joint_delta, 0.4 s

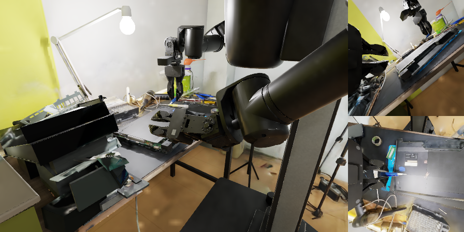R joints -53 -23 87 -109 43 75 93, 358 -52 80, 1 -3 -100, 98 19 0, 16. L joints 69 25 4 -118 -105 18 27, 209 289 114, 94 -23 -24, -6 61 -79, 14. Camera -164 714 361, 53 -76 -37, -82 -57 0

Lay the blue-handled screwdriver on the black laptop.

R471610581506476515486484 L500500500500500500500501
